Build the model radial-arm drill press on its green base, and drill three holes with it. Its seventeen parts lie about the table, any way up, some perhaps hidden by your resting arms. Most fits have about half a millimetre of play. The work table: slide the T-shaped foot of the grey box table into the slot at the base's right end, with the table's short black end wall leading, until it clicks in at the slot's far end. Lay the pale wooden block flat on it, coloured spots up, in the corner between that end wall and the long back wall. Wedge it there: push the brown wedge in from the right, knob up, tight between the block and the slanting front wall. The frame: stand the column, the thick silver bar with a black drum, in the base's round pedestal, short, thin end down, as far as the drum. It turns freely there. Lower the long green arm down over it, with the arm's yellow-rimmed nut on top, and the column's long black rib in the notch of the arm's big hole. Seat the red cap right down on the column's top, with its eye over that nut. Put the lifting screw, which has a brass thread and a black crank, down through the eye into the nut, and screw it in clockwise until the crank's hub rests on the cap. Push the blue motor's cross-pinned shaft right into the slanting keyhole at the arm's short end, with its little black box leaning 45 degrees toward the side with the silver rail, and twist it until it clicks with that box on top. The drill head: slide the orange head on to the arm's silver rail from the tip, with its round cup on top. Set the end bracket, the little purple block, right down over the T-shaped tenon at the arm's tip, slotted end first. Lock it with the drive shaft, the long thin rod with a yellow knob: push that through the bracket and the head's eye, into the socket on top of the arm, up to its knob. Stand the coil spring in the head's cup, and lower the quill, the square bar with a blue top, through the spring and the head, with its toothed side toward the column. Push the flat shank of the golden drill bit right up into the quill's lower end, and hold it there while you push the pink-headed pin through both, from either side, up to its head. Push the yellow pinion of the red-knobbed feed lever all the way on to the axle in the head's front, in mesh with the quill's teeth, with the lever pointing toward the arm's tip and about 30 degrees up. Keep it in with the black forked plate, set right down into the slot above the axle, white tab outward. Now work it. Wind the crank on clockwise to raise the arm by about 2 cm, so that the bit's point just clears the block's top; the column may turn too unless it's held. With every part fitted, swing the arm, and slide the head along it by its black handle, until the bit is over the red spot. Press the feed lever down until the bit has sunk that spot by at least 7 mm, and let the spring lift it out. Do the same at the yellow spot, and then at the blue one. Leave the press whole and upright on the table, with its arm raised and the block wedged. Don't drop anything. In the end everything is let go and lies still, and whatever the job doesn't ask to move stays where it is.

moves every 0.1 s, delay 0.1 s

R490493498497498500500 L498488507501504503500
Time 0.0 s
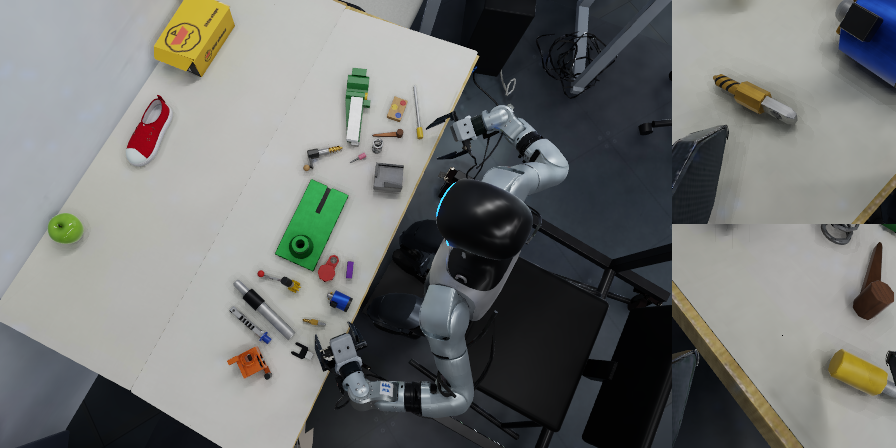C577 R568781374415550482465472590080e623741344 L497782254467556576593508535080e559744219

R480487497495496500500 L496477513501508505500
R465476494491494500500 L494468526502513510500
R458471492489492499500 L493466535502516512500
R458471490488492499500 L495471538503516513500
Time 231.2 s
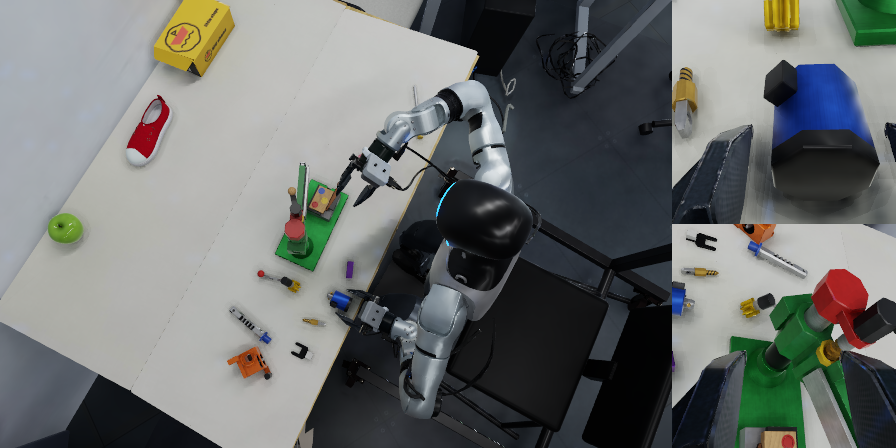C577 R508726319443545431418464544040e572714370 L503784269414528543544500590058e542742219

L489502502
L490502502
L493500501
L495500500
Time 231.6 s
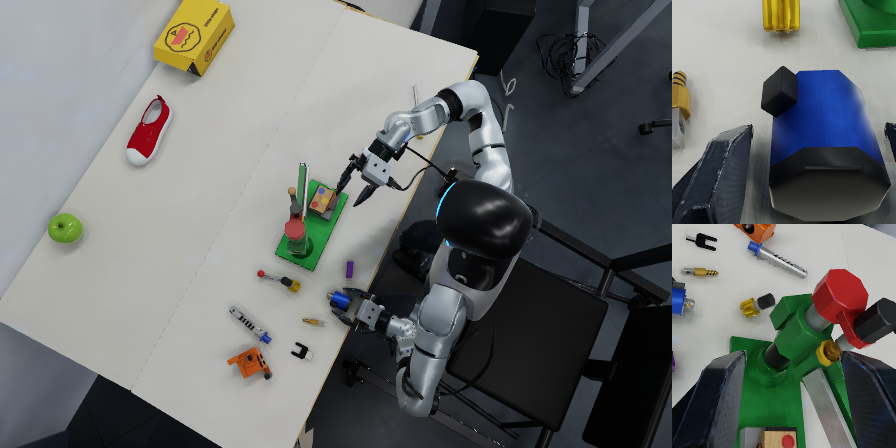C577 R508726319443545431418464544040e572714370 L501785270414528542544500590058e541743219

L496499499
L496498500
L496498500
L496498500
L497499499
hold
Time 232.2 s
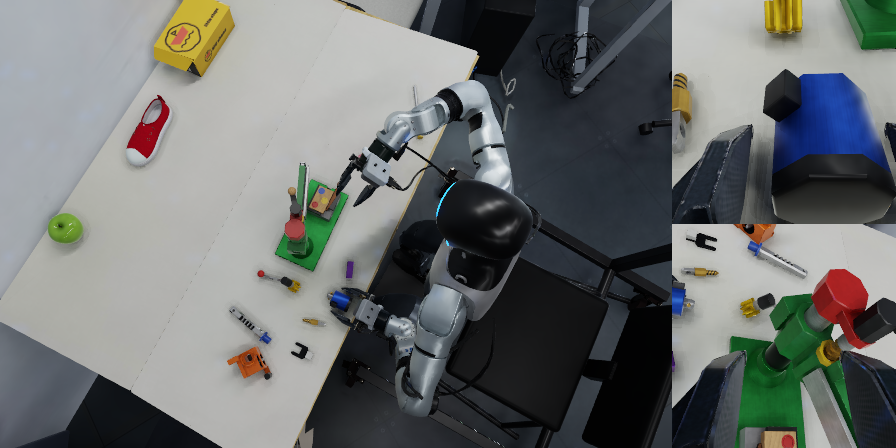C577 R508726319443545431418464544040e572714370 L500785270414528542544500590058e541743220

hold
hold
L499499500500500500460
L500500500500500500460
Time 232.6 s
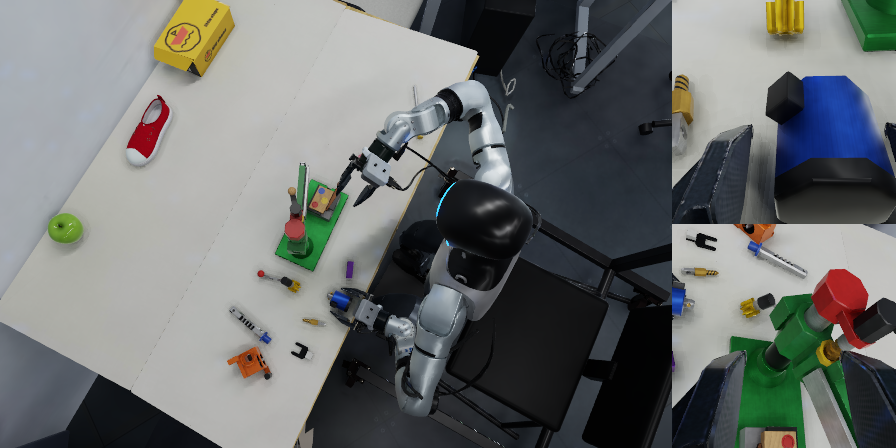C577 R508726319443545431418464544040e572714370 L500785270414528542544500590046e541743220

L500500500500500500460
L500500500500500500463
L500500500500500500463
L500500500500500500463
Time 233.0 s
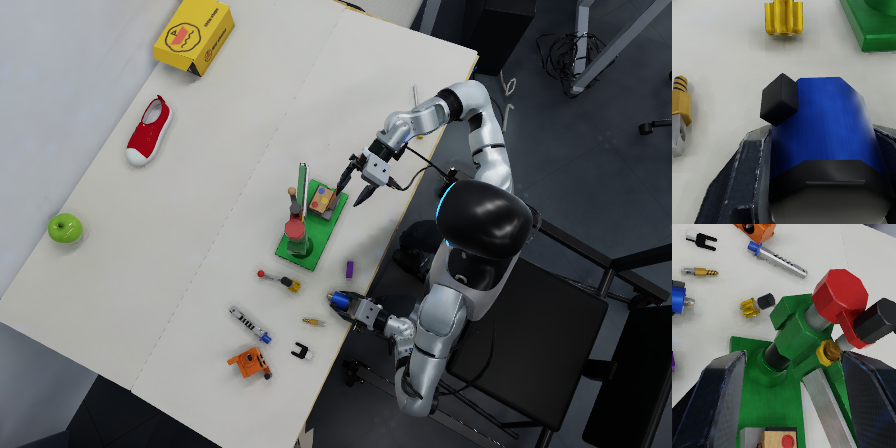C577 R508726319443545431418464544040e572714370 L500785270414528542544500590038e540741219

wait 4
L498487498499501502490
L496474497498502503490
L487465493496505509490
L481464492494509514490
L477470490492511517490
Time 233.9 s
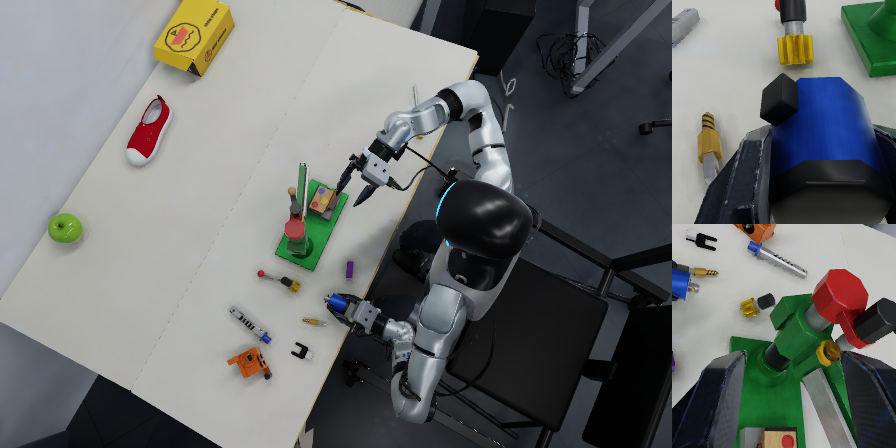C577 R508726319443545431418464544040e572714370 L496776267414524545548511587038e537735217

L477474492492512518490
L479480494491511518490
L480481496491511519490
L482482499491512519490
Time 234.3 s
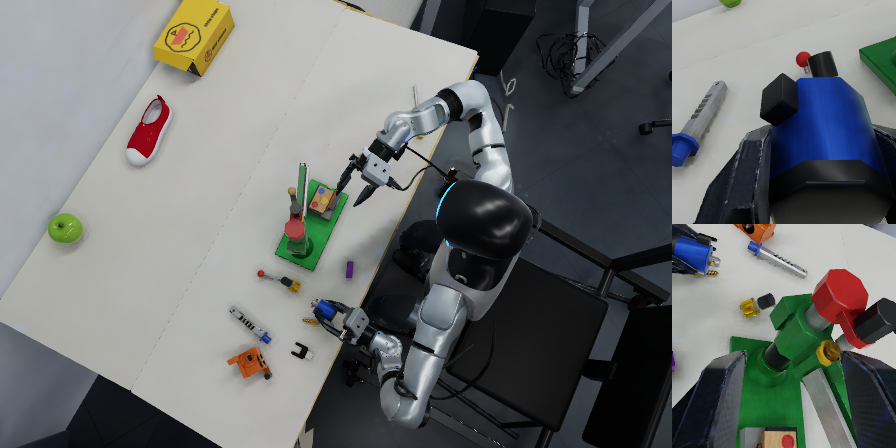C577 R508726319443545431418464544040e572714370 L489769264417513554555530578038e533728217

L482483499490512519490
L483483500490512520490
L483484501489512520490
L484485503489512520490
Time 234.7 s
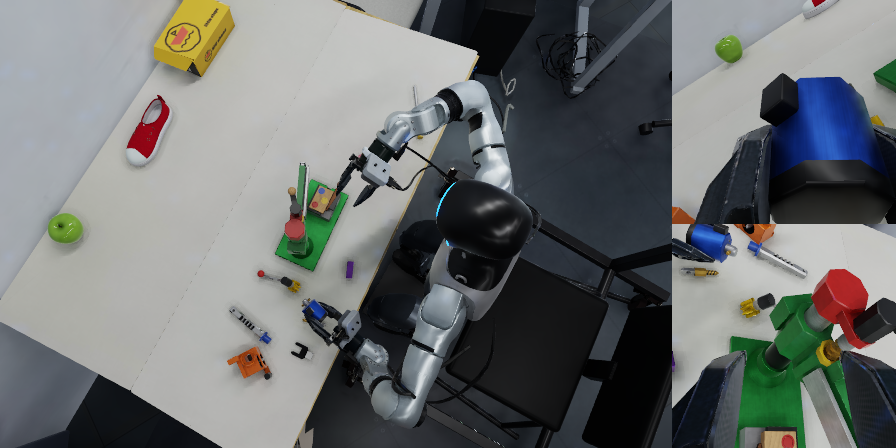C577 R508726319443545431418464544040e572714370 L484764265424503565557551565038e530727218

L485485504489512519490
L486486505490511519490
L486486506490511520490
L486487507490511520490
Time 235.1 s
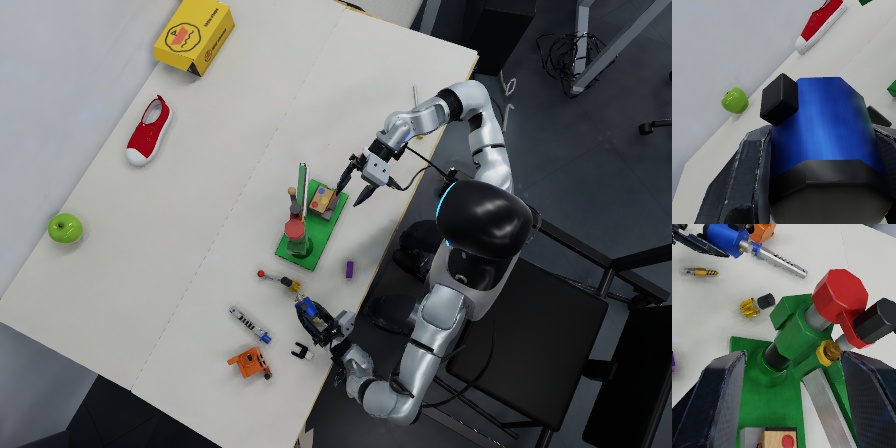C577 R508726319443545431418464544040e572714370 L480760267435496576552570548038e528727219

L487487508490511520490
L489488509490510520490
L489488510490510520490
L490489512490510520490
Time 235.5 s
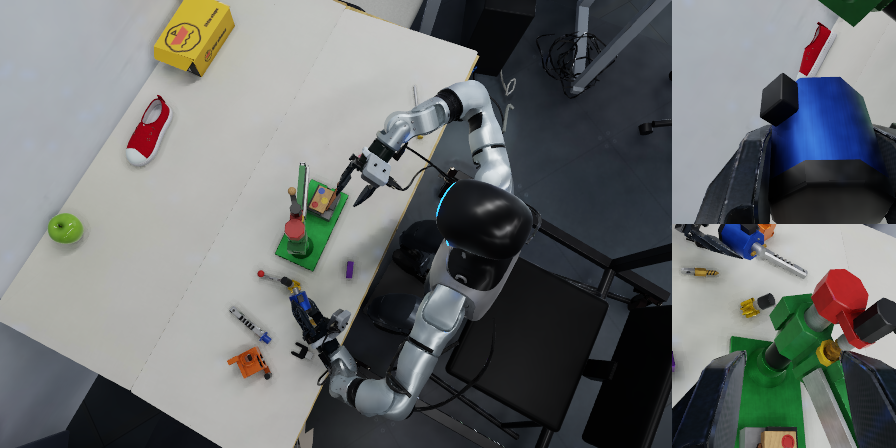C577 R508726319443545431418464544040e572714370 L479757272448494585541585531038e526729221

L490489513490510520490
L492490515490510520490
L492490516490510520490
L493491518490510520490
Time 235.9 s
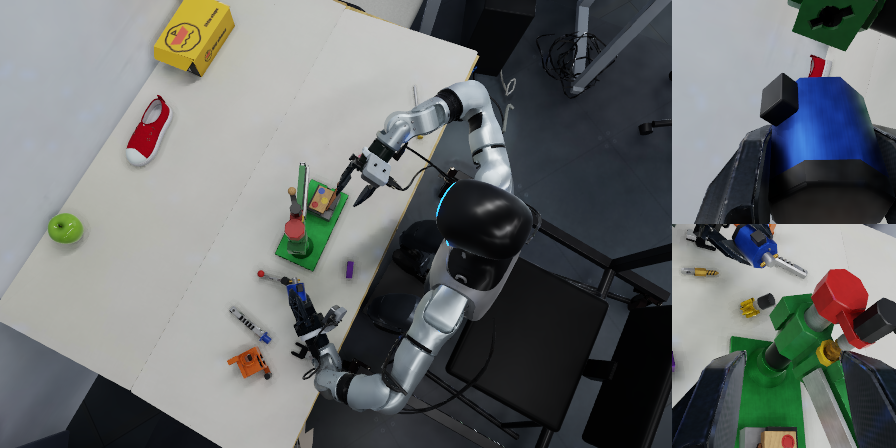C577 R508726319443545431418464544040e572714370 L478756278463495593525596515038e523730223

L493492518491509519490
L494493512494505514490
L495494510497503511490
L495493510498502509490
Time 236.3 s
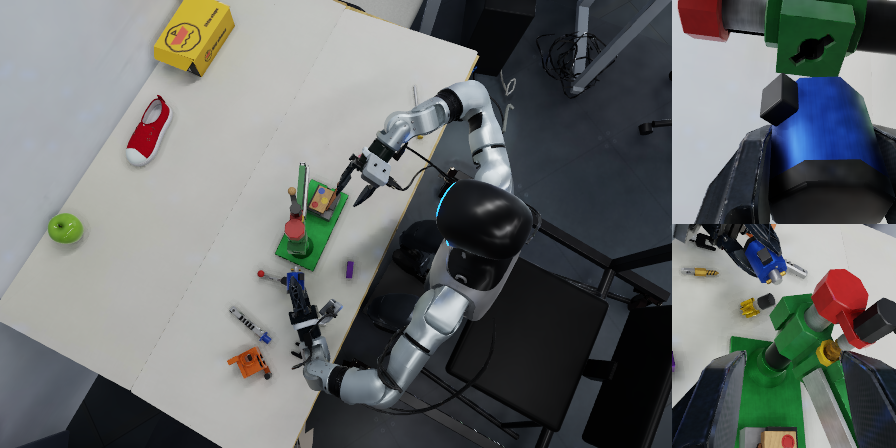C577 R508726319443545431418464544040e572714370 L478757283473501596512599503038e520731225

L496491512499502509490
L496490510500502508490
L496490510501502508490
L495490509501501508490
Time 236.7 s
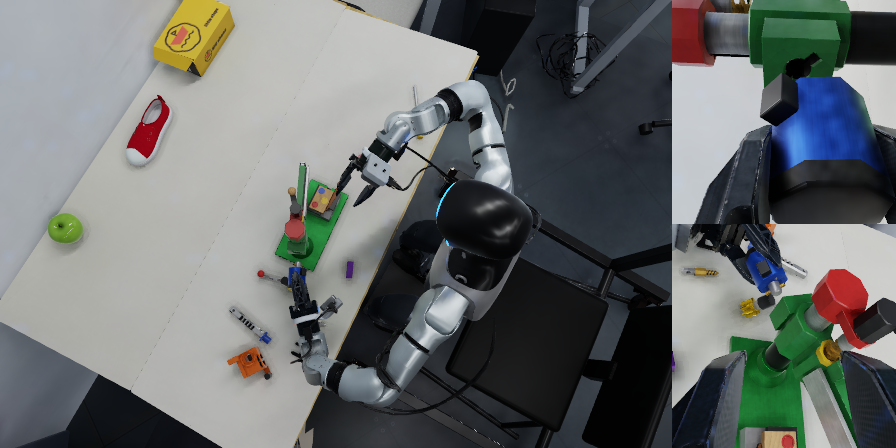C577 R508726319443545431418464544040e572714370 L479757287477502597505600499038e520731226

L495491509500501507490
L495490508501500506490
L494489505502500505490
L494489502503499504490
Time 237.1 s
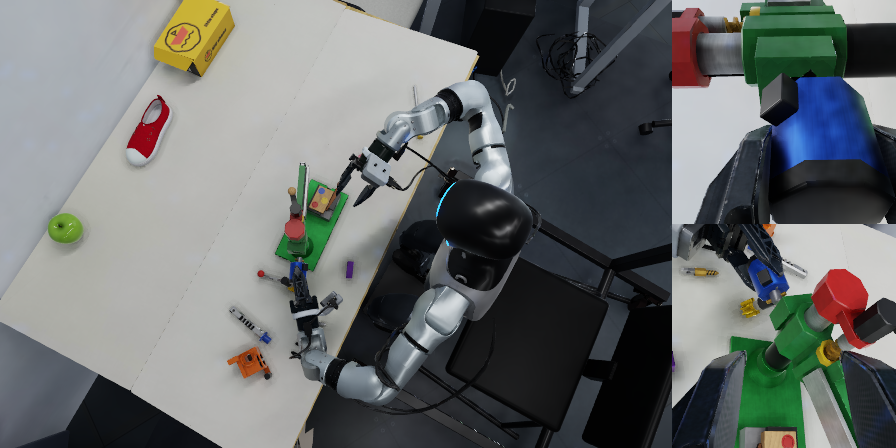C577 R508726319443545431418464544040e572714370 L480758289480504598502600496038e519732227

L493489501503499503490
L493488501503498503490
L493488501503498503490
L494489501503498503490
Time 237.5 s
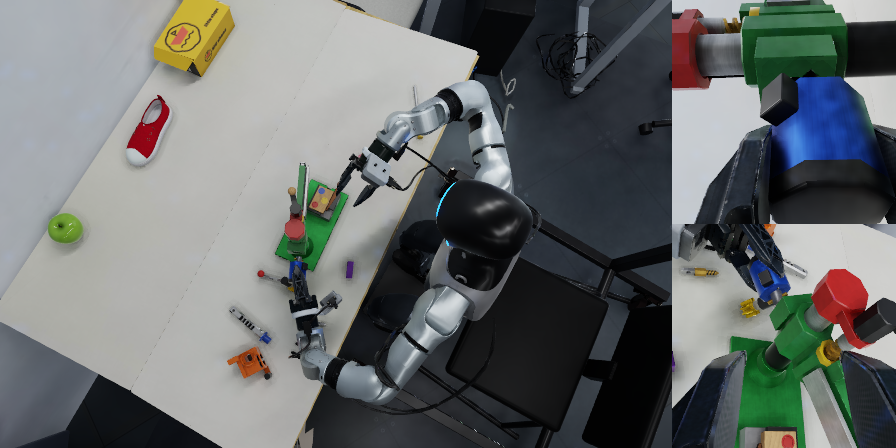C577 R508726319443545431418464544040e572714370 L479756289480503598500600497038e519732227

L495493500
L497496500
L499498500
hold
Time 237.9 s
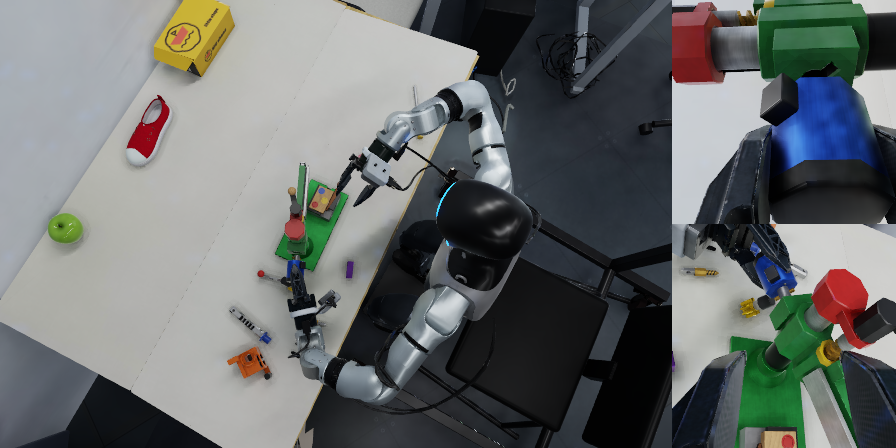C577 R508726319443545431418464544040e572714370 L478755289478501598499600498038e519731227

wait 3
L500501500
L500502501500500499490
L500503502
L500502503
L501502503
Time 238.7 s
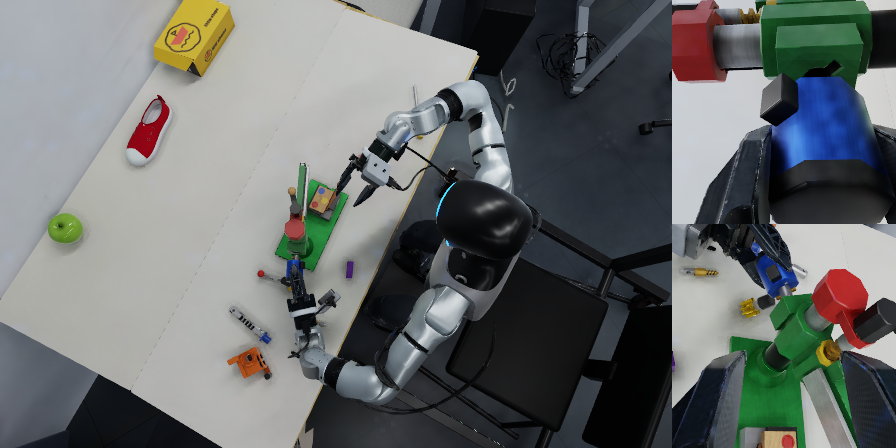C577 R508726319443545431418464544040e572714370 L478755289478501598498600499038e519732227

L501502503
L501501503
L501502502
L501502502
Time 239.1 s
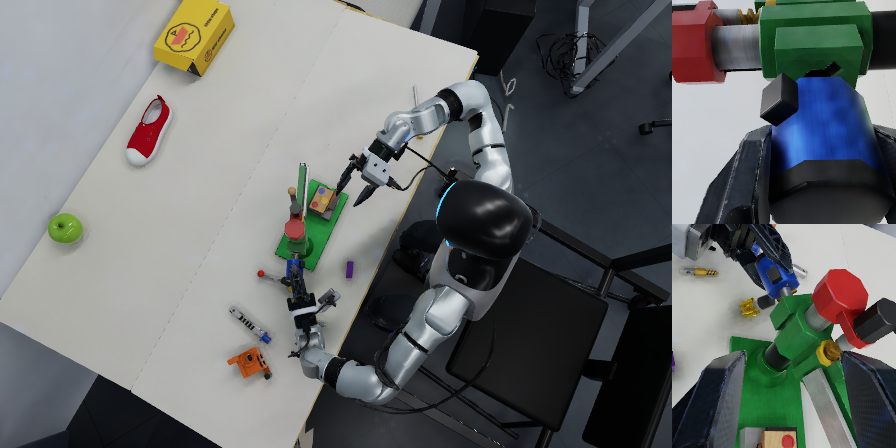C577 R508726319443545431418464544040e572714370 L478755290478501598498600499038e519732227

L501502501
hold
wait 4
L500501501499500499490
hold
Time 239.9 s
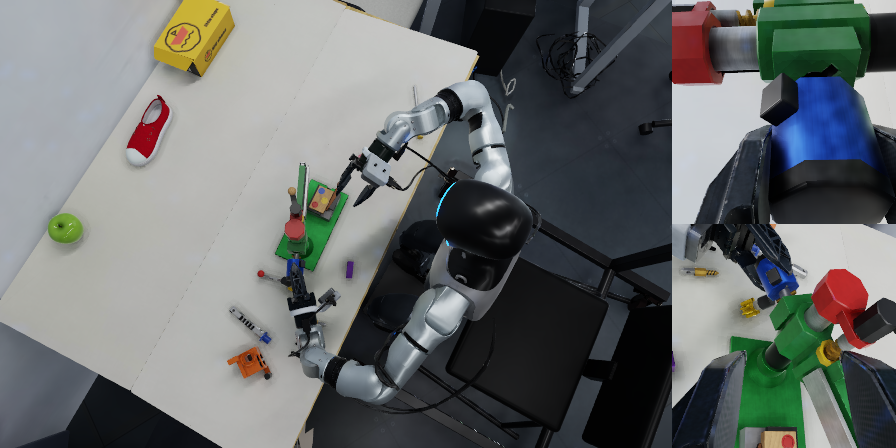C577 R508726319443545431418464544040e572714370 L478755290478501598499600498038e519732227

L500500504
L500499505
L501499508
L501499508
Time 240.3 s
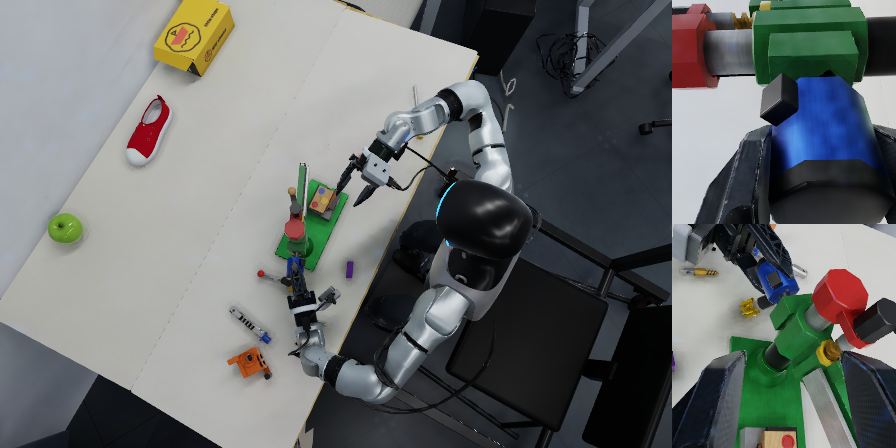C577 R508726319443545431418464544040e572714370 L478756291478502598500600498038e519732227

L501499507
L501500507
L501500507
L501500506
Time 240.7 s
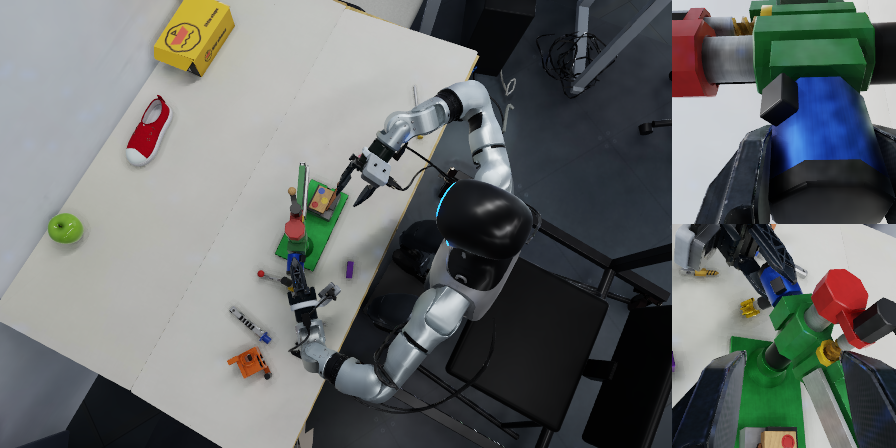C577 R508726319443545431418464544040e572714370 L478755294478502598499600498038e518733227

L502499505
L502499505500501500490
L503498506
L504498506501502499490
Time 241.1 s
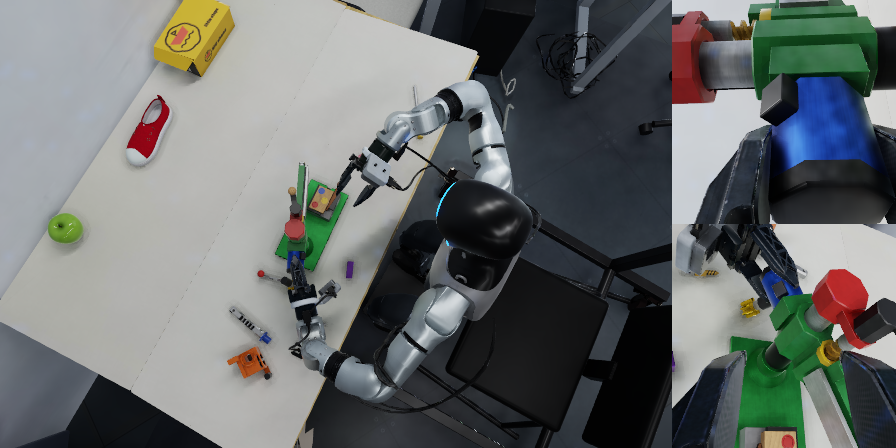C577 R508726319443545431418464544040e572714370 L478755294478502597499600498038e518733228

L500500500500500500490
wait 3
L502500502
L504500504501502499490
L504500504500502494490
L504500503500502489490
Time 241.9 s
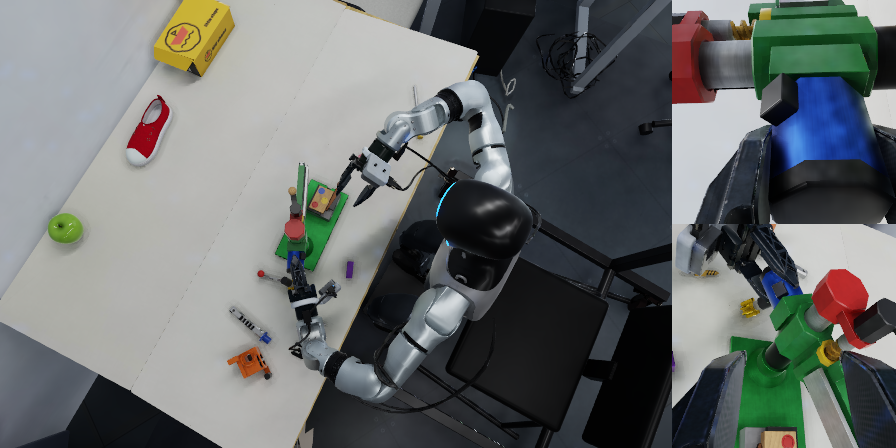C577 R508726319443545431418464544040e572714370 L478755294478502597500600498038e518733228

L503500503500501485490
L503500503500501484490
L503500503500501484490
L502500503499501484490
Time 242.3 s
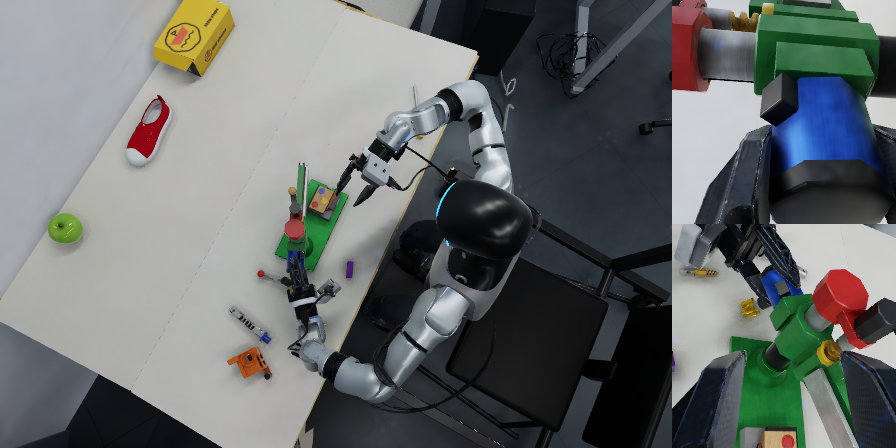C577 R508726319443545431418464544040e572714370 L478756294478507597519598497038e518732228

L502499503499502484490
L502499503500502484490
L503499503500501484490
L503499503500501484490
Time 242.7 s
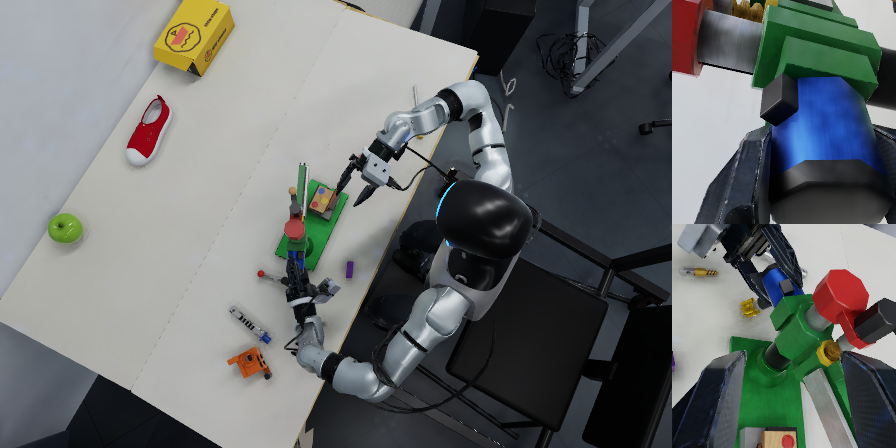C577 R508726319443545431418464544040e572714370 L478756294480512597535594496038e517731228

L502499503500501484490
L502499503501501484490
L502499503501501484490
L502499503500501484490
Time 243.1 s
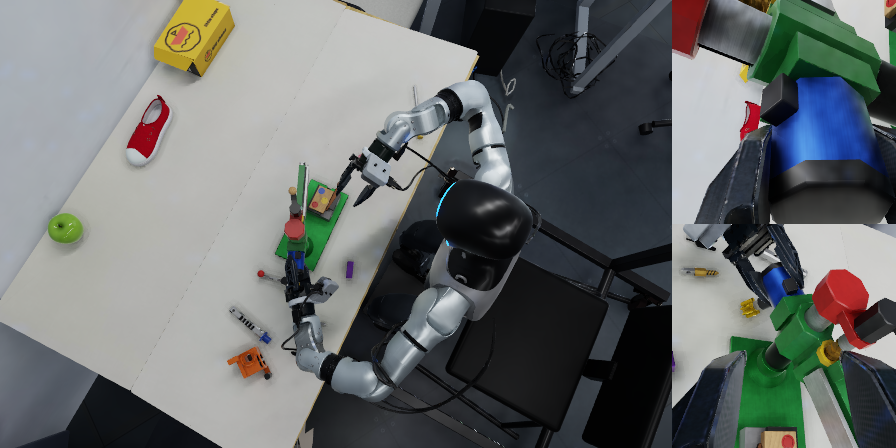C577 R508726319443545431418464544040e572714370 L477756294482516597553585495038e516730228

L502499503500501484490
L502499503500500485490
L502499503501500485490
L502499503500500484490
